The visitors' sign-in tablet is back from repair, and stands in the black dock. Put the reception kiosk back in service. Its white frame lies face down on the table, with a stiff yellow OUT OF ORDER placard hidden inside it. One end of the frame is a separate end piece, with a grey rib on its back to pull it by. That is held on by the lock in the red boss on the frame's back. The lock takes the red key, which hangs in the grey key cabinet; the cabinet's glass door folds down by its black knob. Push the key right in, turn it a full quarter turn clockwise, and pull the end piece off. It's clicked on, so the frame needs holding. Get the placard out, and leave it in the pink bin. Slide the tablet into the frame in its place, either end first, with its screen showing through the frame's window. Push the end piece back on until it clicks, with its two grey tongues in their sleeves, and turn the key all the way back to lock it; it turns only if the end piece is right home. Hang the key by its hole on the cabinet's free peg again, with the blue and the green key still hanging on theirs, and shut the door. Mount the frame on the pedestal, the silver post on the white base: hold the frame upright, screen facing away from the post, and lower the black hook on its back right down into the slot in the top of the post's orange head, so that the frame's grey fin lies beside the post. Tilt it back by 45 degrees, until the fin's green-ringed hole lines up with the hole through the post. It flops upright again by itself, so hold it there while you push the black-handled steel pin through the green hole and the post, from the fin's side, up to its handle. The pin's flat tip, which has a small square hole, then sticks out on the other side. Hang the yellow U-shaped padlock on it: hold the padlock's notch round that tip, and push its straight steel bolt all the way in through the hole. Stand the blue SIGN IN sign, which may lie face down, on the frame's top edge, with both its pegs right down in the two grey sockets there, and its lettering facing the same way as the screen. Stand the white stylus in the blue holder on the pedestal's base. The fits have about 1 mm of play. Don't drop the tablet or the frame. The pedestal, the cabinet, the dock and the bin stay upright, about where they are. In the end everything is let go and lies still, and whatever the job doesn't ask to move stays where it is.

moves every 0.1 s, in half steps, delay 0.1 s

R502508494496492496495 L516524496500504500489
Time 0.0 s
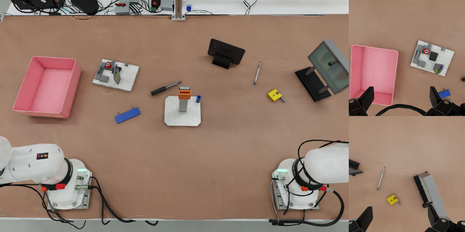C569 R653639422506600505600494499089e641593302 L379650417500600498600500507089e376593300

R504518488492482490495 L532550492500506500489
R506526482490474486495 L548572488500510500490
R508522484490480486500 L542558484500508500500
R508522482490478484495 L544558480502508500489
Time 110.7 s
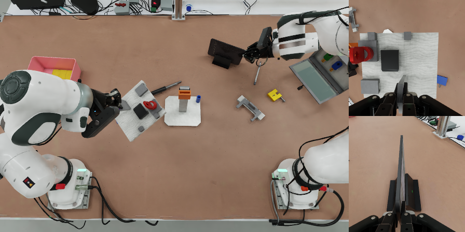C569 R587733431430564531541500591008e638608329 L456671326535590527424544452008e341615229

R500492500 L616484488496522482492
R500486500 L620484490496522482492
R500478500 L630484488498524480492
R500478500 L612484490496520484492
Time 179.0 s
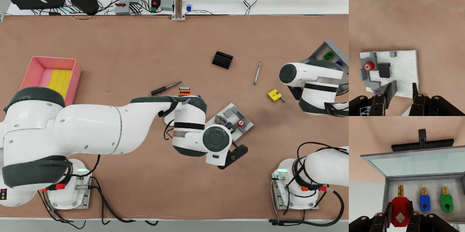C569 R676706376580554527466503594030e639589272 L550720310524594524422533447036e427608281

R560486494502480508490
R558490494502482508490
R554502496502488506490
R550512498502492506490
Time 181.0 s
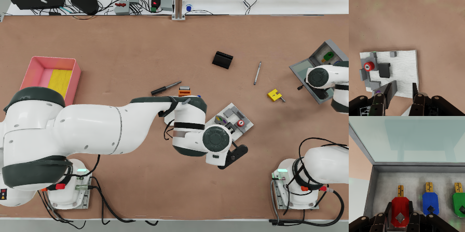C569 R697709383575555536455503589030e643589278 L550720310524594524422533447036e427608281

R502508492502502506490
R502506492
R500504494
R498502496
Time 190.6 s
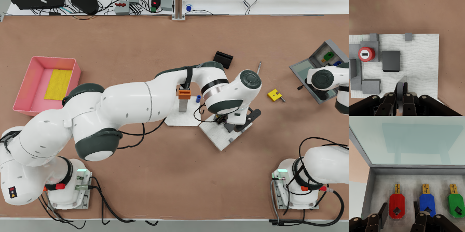C569 R694709383572557540451500587046e643589275 L556724332499600500422499437009e443631299

R412500474502508498500 L434418432
R430502478502506498500 L448434446
R428508482502508500495 L446434446498500496492
R426516484502510502495 L446432446
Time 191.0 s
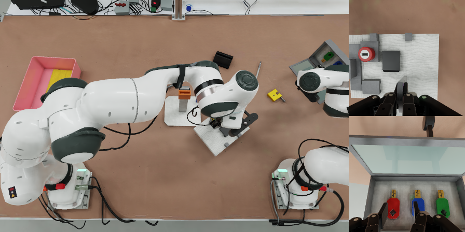C569 R683710381572557540451501587046e641589273 L548716325497600498421497439009e436620296

R416524484502510502495 L442426440498498494492
R432522488502510500500 L456434452500498494492
R430530488502510500500 L452430450500498492492
R428536490500512500500 L450426448500498492492
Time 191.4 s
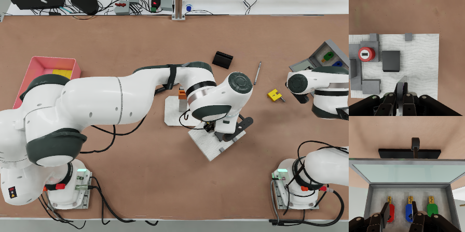C569 R673712380572557540451501587041e640589274 L542711319497600497420496440009e430612293

R418542490500512502500 L444422442500498492492
R432534496500510500500 L452432452500498494492
R438542498500510500495 L450428452502498492492
R446548496500510500495 L446426452500498492492
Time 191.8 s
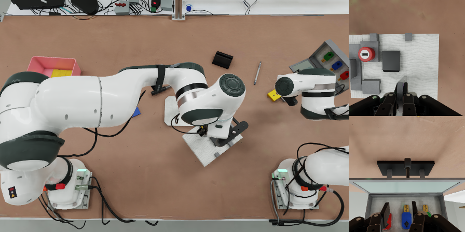C569 R662717379572558539452500588041e638589280 L534703312498600496419496441009e420604290

R446558494500512500500 L442422448500498492492
R454564492500512500500 L436416446500500492492
R462570492500510498500 L430412448500500492492
R472572490500510498500 L426410450500500494492
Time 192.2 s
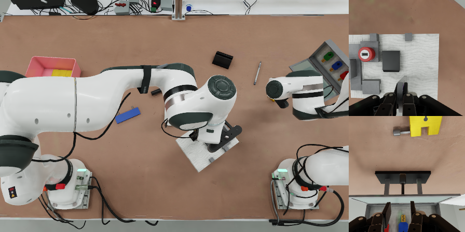C569 R657724378571558538452500588036e635590287 L527697306500600495419497442009e412599286

R480558494502510498500 L438424462
R496546504502508498500 L436424466502500494492
R510538514504504496500 L434424468502502494492
R520532520504504496500 L428422468500502494492
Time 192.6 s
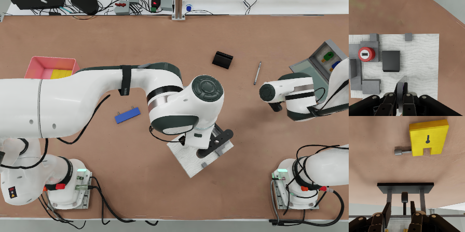C569 R655733377572559536455501589036e633592297 L517687300501600494418497442009e400594282

R536530524504504496500 L420416472500504494492
R546528526504504498500 L416412480500504494492
R550526530 L414412486500504492492
R538524524 L432428492502504492492
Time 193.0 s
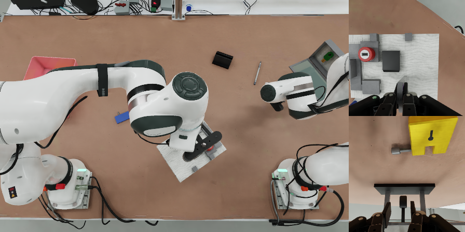C569 R661736380573558536454502589036e633593303 L506679296501600492417496444009e389591278

R524522518 L432432504502504492492
R512520514 L428434514500504492492
R506518512 L422430522500504494492
R504516510 L440440520500502494492
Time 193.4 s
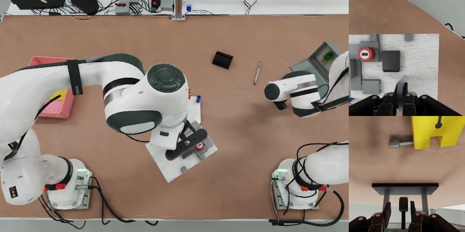C569 R665738382573558536455502589036e634594306 L496672296502600491416496446009e379590275

R502512508 L440442532500502492492
R500510506 L440446540500504492492
R498508506 L434446552500504492492
R498508506 L448452542500502494492
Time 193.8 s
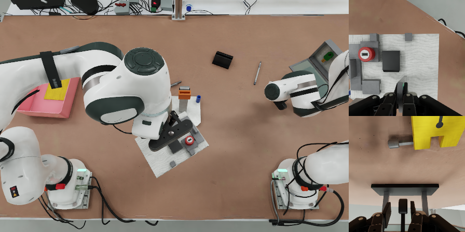C569 R665738382573558536455502589036e634595307 L487668302502599489415497448009e371590273

R498508506 L450454550500502492492
R498508506 L452456556502502492492
R498508504 L448458568500504492492
R500504502 L458460556502502494492
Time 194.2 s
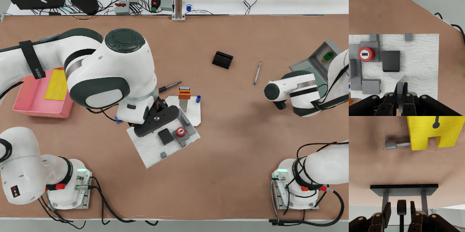C569 R665739383573558536456500590036e634595308 L480665310504599488414497449009e366590272

L458462564502502494492
L460464570502502494492
L456466580504502494492
L466468564504502496492
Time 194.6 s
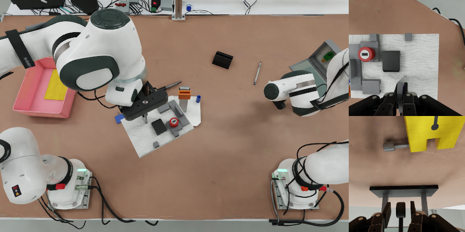C569 R665740383573558536456500590036e634596309 L475663318505599486413497450009e365591272

L464468568506502496492
L464466574506502498492
L460466586506502498492
L466464578506502498492
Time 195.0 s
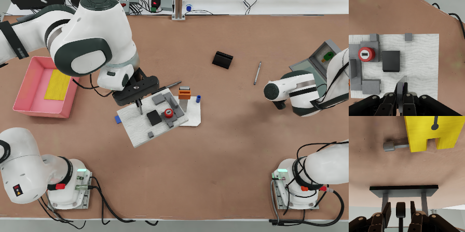C569 R665740383573558536456500590036e634596309 L469663328507598483413498452009e364591273

L468466586508502500492
L470468592508502502492
L470470598508504502492
L478474586508502504492
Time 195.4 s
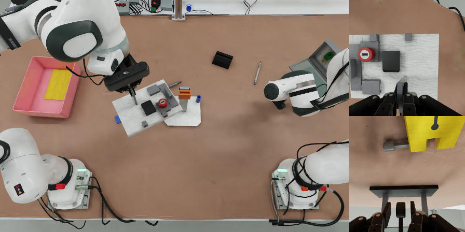C569 R665740383573558536456500590036e634596309 L464662336509598483412500452009e364591273

L484476582506502504492
L488478574506502506492
L492478568506502506492
L492478564508502506492
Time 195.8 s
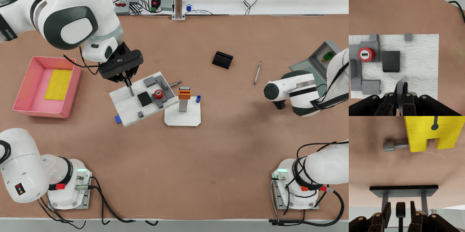C569 R665740383573558536456500590036e634596309 L460662345510598482412500453009e365591275

L492476558508502506492
L492476552508502506492
L492474548508502506492
L494474546506502506492
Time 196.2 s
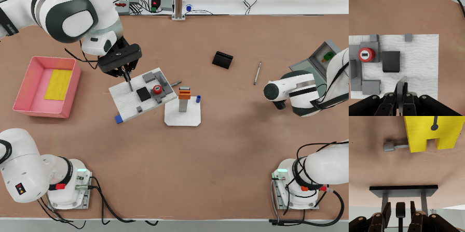C569 R665740383573558536456500590036e634596309 L459662350510598482411500454009e368590277

L494476546506500506492
L494476546506500506492
L496476540508500504492
L498476534508502504492
